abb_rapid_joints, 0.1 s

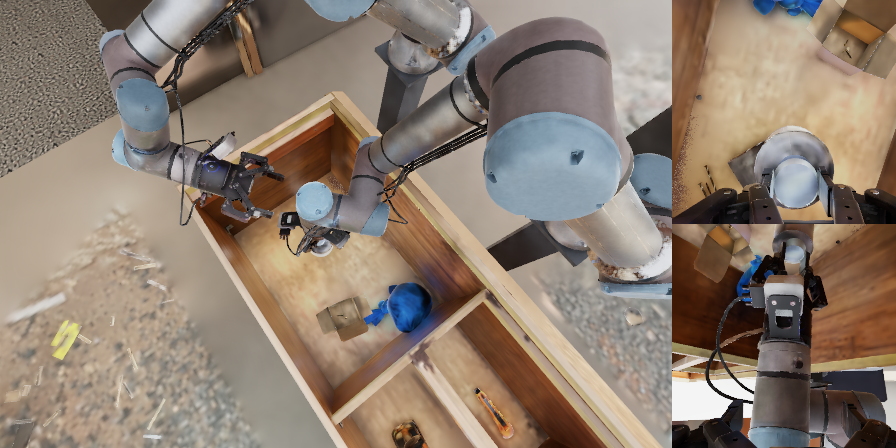R joints 82 -38 64 -50 -55 -167, 565 -103 485, -65 69 -33, -71 -70 -4, 86. L joints 44 -40 103 -155 -92 26, 514 -46 230, 0 -5 -100, 95 32 -1, 42. Camera 624 210 1145, -18 -27 -94, -83 56 0
T_ROB_R: MoveAbsJ [81.8,-38.5,64.4,-49.9,-54.6,-167.3], vmax, fine, tool0;
T_ROB_R: g_MoveTo 86.5;
T_ROB_L: MoveAbsJ [43.7,-39.6,102.8,-154.5,-91.5,25.9], vmax, fine, tool0;
T_ROB_L: g_MoveTo 41.7;

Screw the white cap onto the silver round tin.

T_ROB_R: MoveAbsJ [81.7,-35.7,68.1,-57.8,-57.3,-169.0], vmax, fine, tool0;
T_ROB_R: g_MoveTo 87.2;
T_ROB_L: MoveAbsJ [42.8,-51.6,111.4,-151.8,-90.5,25.1], vmax, fine, tool0;
T_ROB_L: g_MoveTo 1.3;
